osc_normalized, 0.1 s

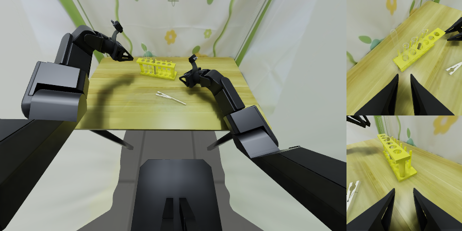R 687 -36 49, 61 67 -43, 74 -68 -1, 41. L 743 252 129, 43 -58 -69, -80 -60 0, 26. Base. Camera 217 26 426, 49 -1 -87, 0 -100 1

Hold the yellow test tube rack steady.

[0.000, 0.000, 0.000, 0.000, 0.000, 0.000, 0.17, 0.003, -0.010, 0.007, 0.000, -0.003, -0.005, 0.46, 0.000, 0.000, 0.000]
